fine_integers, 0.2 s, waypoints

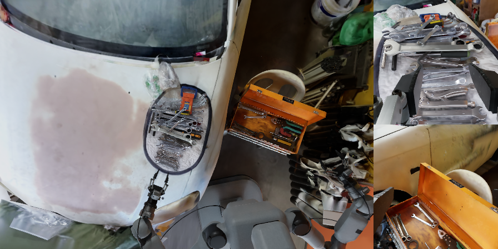R 300 -457 132, 90 35 -26, 36 -93 -1, 100. L 353 430 135, 83 -47 -32, -52 -85 -9, 49. Camera 514 274 1492, 5 -1 -100, -16 -99 0
30022,-45733,13216,-22831,-4176,-17555,10040,35268,42974,13459,22622,-7074,16645,4854

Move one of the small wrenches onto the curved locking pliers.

30022,-45734,13216,-22831,-4176,-17555,10040,38907,42547,13515,22656,-8381,16113,2320
